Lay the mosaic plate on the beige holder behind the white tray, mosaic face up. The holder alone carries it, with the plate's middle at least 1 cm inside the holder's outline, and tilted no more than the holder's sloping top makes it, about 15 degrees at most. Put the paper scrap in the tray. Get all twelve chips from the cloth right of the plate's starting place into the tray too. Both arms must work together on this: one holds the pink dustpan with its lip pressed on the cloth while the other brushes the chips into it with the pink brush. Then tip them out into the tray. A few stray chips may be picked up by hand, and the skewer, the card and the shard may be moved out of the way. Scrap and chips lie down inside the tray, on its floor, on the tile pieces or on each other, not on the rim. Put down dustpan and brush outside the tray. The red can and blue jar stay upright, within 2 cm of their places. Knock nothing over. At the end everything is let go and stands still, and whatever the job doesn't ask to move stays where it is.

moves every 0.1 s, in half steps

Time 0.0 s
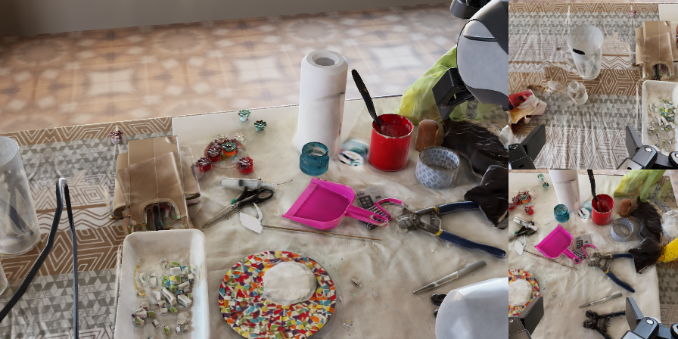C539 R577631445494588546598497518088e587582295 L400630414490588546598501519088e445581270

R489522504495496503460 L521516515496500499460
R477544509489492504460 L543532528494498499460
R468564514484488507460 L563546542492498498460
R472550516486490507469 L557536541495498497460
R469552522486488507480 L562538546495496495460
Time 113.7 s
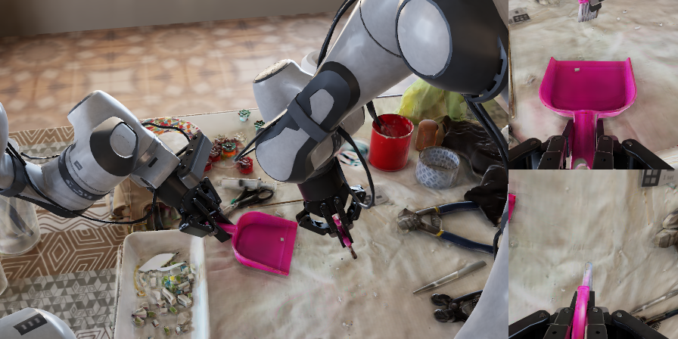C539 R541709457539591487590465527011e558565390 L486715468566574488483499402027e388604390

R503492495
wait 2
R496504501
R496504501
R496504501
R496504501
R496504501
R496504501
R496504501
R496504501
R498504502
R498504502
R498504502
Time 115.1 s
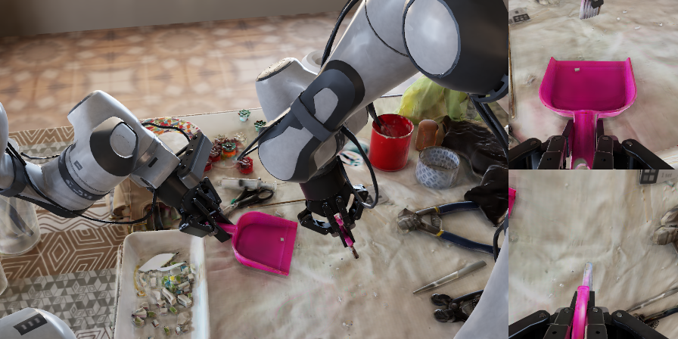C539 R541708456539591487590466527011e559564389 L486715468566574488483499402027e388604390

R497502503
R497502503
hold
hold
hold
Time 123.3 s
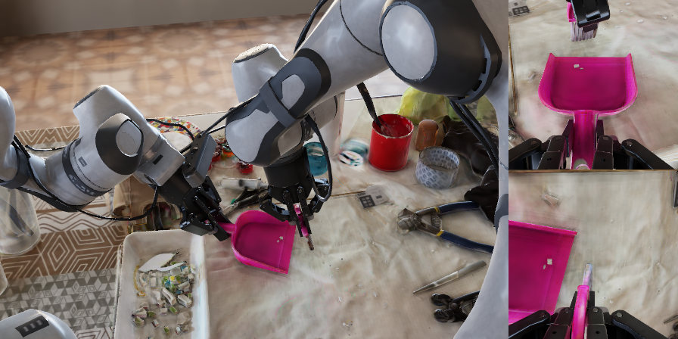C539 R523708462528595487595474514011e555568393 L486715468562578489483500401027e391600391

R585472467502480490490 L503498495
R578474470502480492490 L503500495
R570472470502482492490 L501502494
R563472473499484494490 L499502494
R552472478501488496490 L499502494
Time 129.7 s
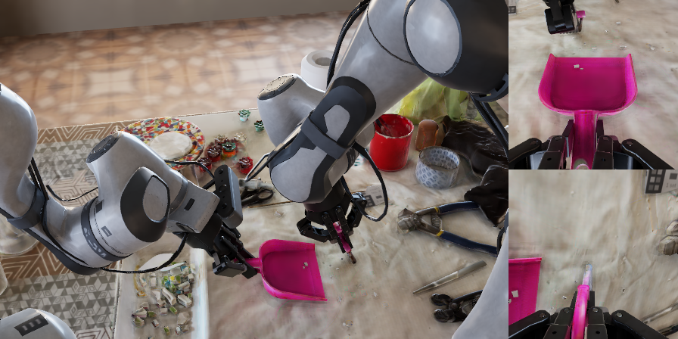C539 R541712457537593497590465528011e560564389 L498714445561579505509499400027e397587385

R500504498 L501500506
R500504498
R500504498
R500504498
R501504496
R501504496
R497504495502500502490
R495504495503498503490
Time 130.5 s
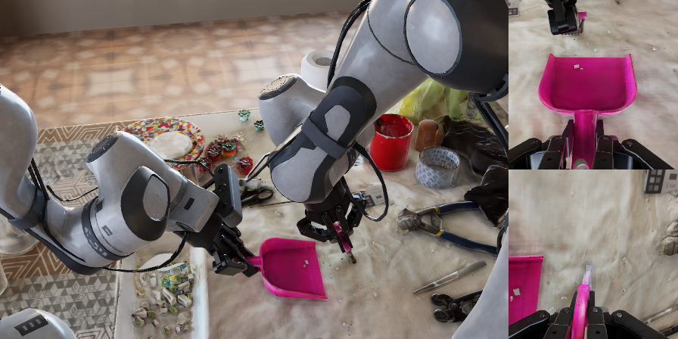C539 R541712457537593497590465527011e560564389 L498714446561579505509499400027e396588385

R491504494
R485504493
R479504491 L498500498
R476504489 L498502498
R470504487
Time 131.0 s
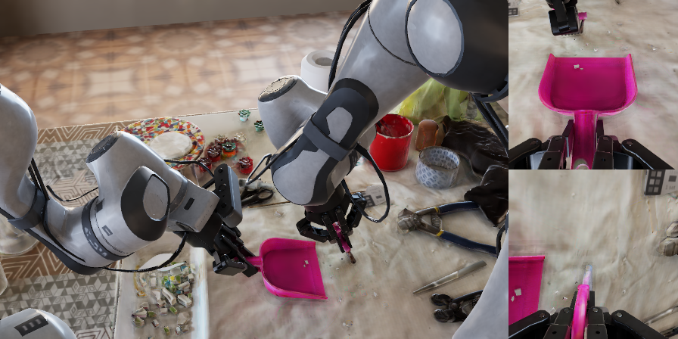C539 R540712457537593498590465527011e560564388 L498714446561579505509499400027e396588385

R466504487
R467504485
R467504485
R467504485
R467504483 L498502500
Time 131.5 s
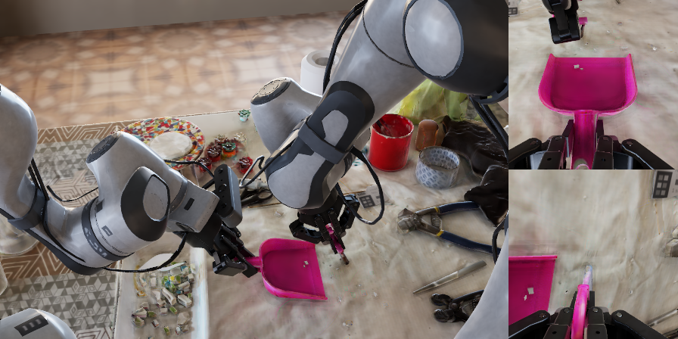C539 R537712456536593500590465528011e559564388 L498715446561579505509499400027e396588385

R465504482
R465504482
R465504484495502503490 L500502500
R465504484495502503490
R463504484495504503490
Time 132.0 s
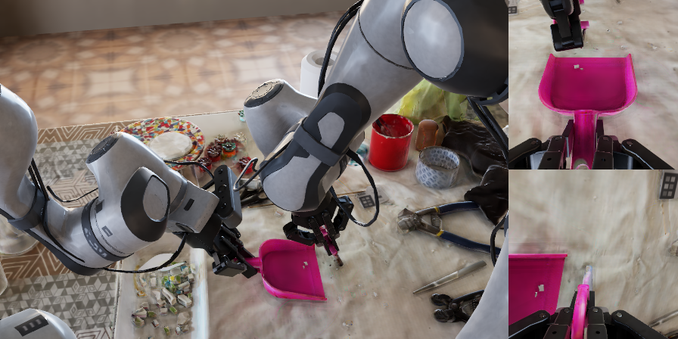C539 R534712455536593501590466528011e558564387 L498715446561579505509499400027e397588385

R461504483495504503490 L500502500
R461504483495504505490 L500504500
R461504483493504505490 L500504500
R463504484493504505490 L500506500
R463504484493502505490 L500506500
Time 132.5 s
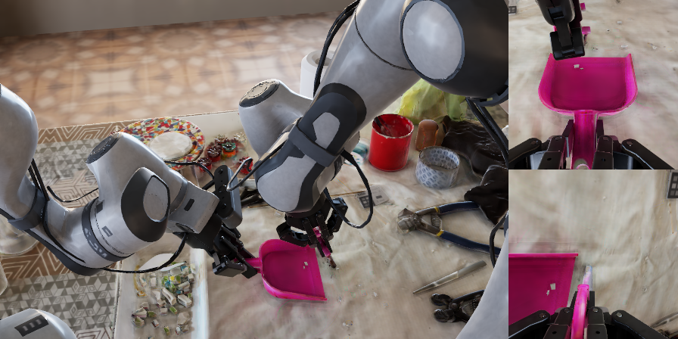C539 R531712454534594501590467527011e558564387 L498715446561579505509499400027e397588385

R465504484493502503490 L500506500
R465504484493502503490 L500506500
R464504486493502505490 L500506500
R464504486493502505490 L500506500
R464502486492502507490 L500504502
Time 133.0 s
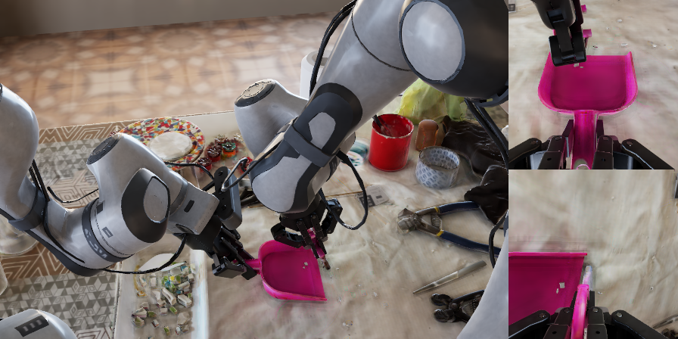C539 R528712453533595500591469527011e557564387 L498716446561579505509499400027e397588386

R464500486492502509490 L502502502
R464498486492500510490
R465496484489500512490
R463494484488498516490 L504500501
R461492483489498520490 L506498501
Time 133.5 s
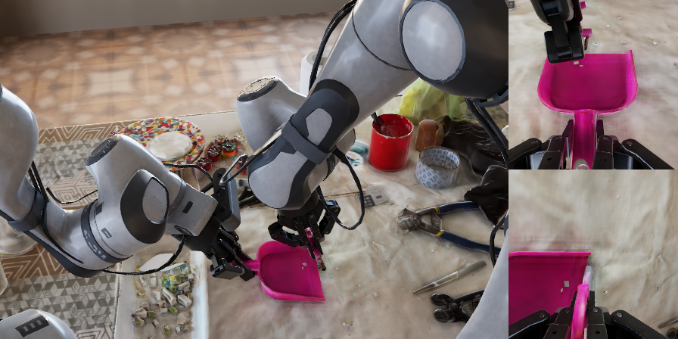C539 R527712453529596498592472526011e558564387 L497717446560580504509499400027e397588386

R457492482489496522490 L508496502
R453490480491496525490 L508496502
R447490478491496525490 L508496502
R446490476491496525490 L508496502
R446476476493494521490 L508496502
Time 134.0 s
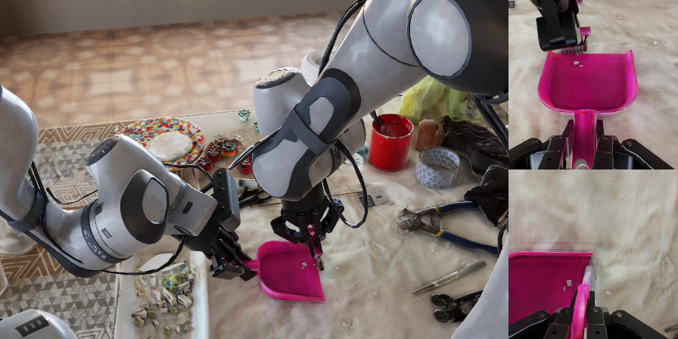C539 R525712453521598494595482526011e560563387 L497717446560580505509499400027e397589386

R446462476494494517490 L508496502
R466444476496494507490 L506496501
R487430483
R511438486496498499490 L491498502
R528450486495498495490 L489498502
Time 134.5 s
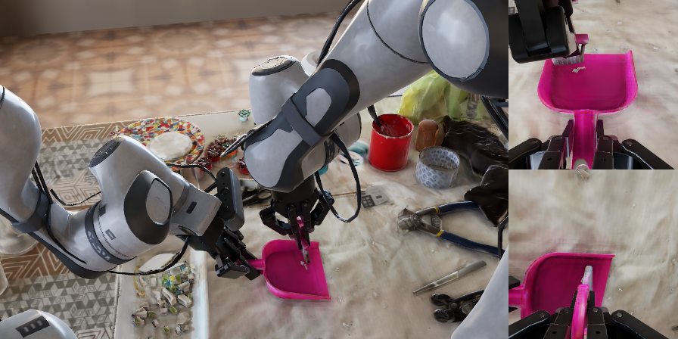C539 R521706453517598496595485527011e561562383 L499716446562579505509499400027e397590387

R554468487495498493490 L490500500
R576482490496496489490 L490500498
R595488496497496485490 L490500498
R605488498499496485490 L491500496
R597486498499496485490 L491500496
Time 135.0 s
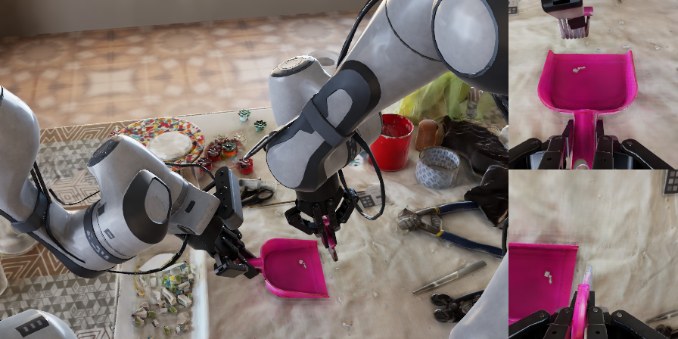C539 R534707454523597496594479527011e564561382 L498716447562579505509500400027e396590386

R596486500501496486490 L493500494
R594486502501496486490 L495500493
R587486503503498486490 L498500491
R587486503503498488490 L498500491
R581486503504498489490 L497500493
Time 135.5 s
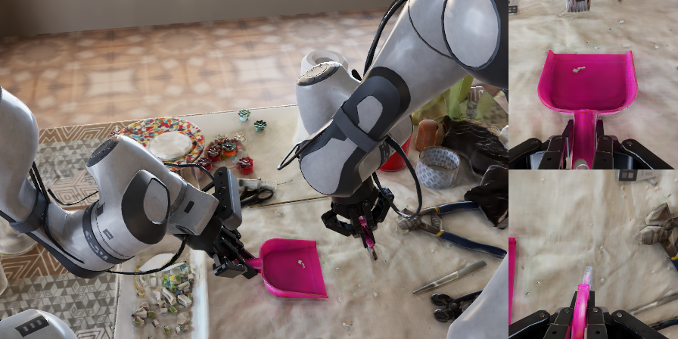C539 R551708455532595497591470528011e567560382 L498716446561579505509500400027e396589386

R559486501504500493490 L499500496
R549486500504500493490
R541484501503500495490
R528492502
R518500500
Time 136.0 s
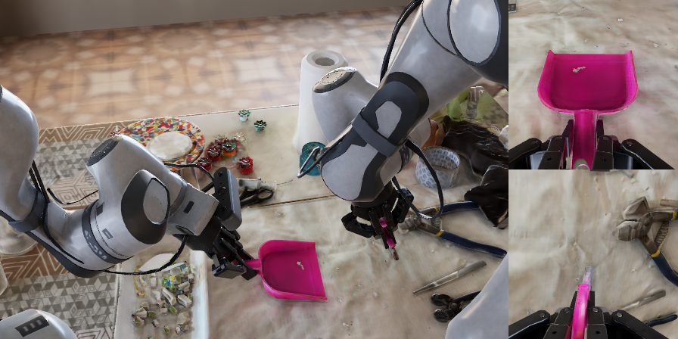C539 R560709456535594498590467527011e568560382 L498716446561579505509499400027e397589386

R510504500
R504508499
R504506501
R503508503
R503508505
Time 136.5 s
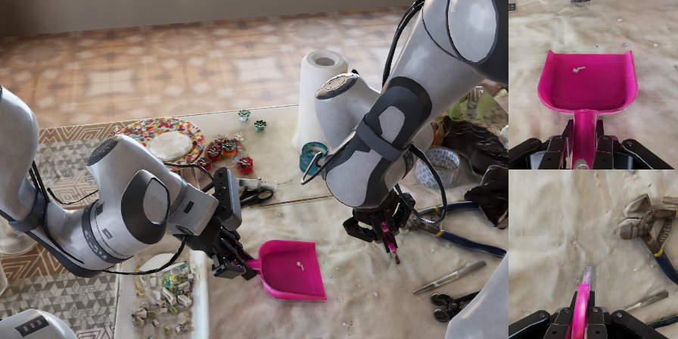C539 R560711455535594499590467527011e568560383 L498716446561579505509499400027e397589386

R503508505
R503508505
R505508505
R505508507
R505504507
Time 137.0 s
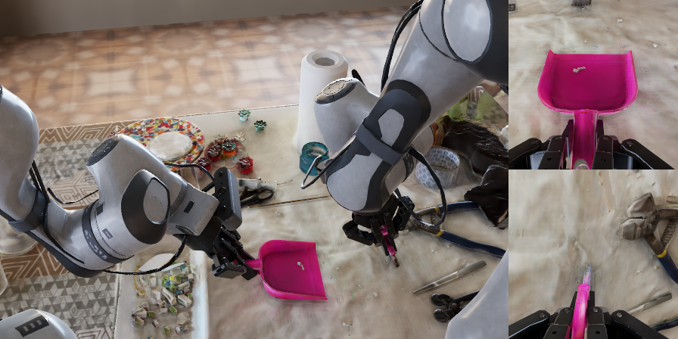C539 R560712455535594499590467527011e568561384 L498716446561579505509499400027e397589386

R505504507
R505504507
R505504505
R505504505
R505504505
R503504505
R503504505
R503504505
R501504504
R502504502
R500504500
R500504500
R500504500
R500504500
R500504500
R500504500
R500504500
R500504500
R500504500
R498504500502498498490
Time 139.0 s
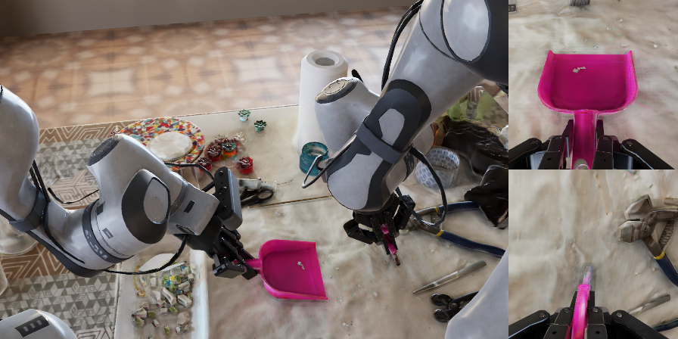C539 R561712456535594499590466527011e568561385 L498716446561579505509499400027e397589386

R494504499508496502490
R489504496506496501490
R484504490
R480504488
R474504486
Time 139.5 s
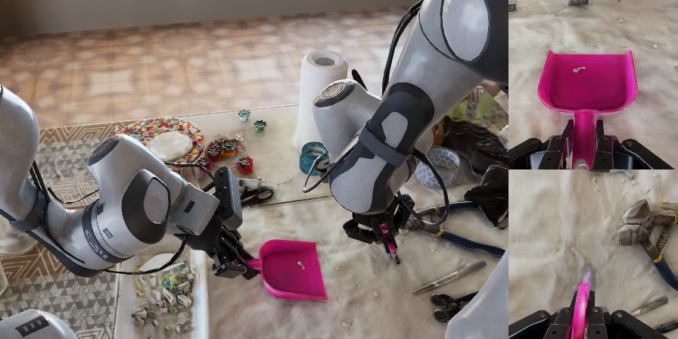C539 R561713457536593502589465527011e568561385 L498716446561579505509499400027e397589386

R469504483
R463504482
R459504481
R456504478
R454504478
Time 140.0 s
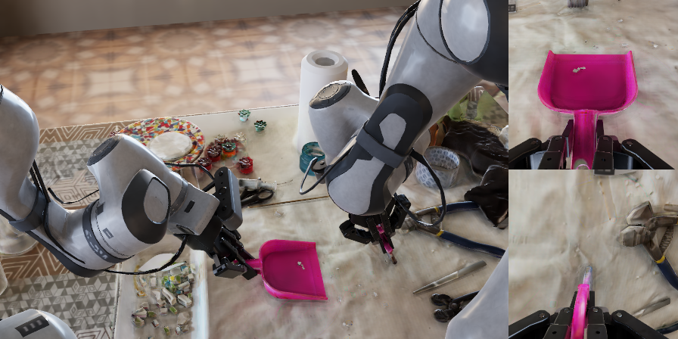C539 R559713457536593503589464527011e567561385 L498716446561579505509499400027e397589386

R454504476
R456504476
R456504476
R456504474
R455504474
